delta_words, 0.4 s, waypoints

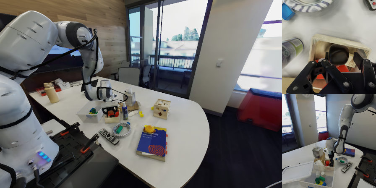R -286 583 746, 3 100 -5, -96 2 -28, 60. Camera 643, 0 43 90, 100 1 0

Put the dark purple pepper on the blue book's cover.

R right 1 down 18 away 8 tipaway 1 open 1
